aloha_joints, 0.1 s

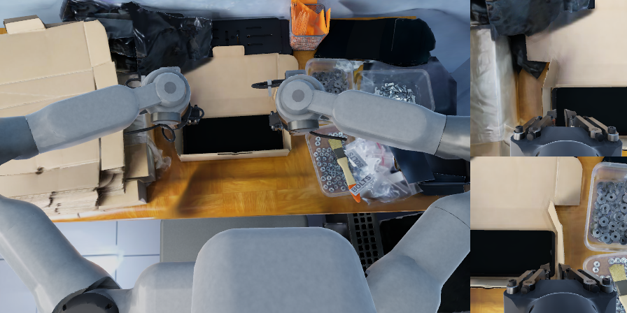R joints 30 44 -75 113 162 -21 73, 413 -129 106, 12 1 -99, 6 -100 0, 16. L joints 147 49 -100 -107 -163 20 -70, 429 120 105, 13 -1 -99, 3 -100 1, 14. Camera 91 1 1241, 21 0 -98, -2 -100 0
[2.562, 0.857, -1.738, -1.862, -2.842, 0.356, -1.214, 0.16, 0.523, 0.768, -1.307, 1.966, 2.825, -0.374, 1.271, 0.18]

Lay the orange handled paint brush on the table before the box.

[2.536, 0.817, -1.749, -1.913, -2.831, 0.353, -1.213, 0.34, 0.538, 0.696, -1.312, 2.018, 2.814, -0.412, 1.270, 0.26]
